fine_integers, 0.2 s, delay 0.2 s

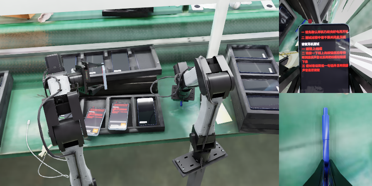R 309 -338 25, 42 -27 -87, -54 -84 0, 9. L 355 24 267, 9 -97 -22, 48 -15 87, 77. Camera -477 270 991, 65 -32 -69, -44 -90 0
30912,-33754,2488,27825,-8188,7433,876,35474,2414,26699,17241,5111,-2758,7674

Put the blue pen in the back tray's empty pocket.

30918,-33697,4435,27909,-8105,7484,604,35473,2422,26725,17241,5112,-2755,5048
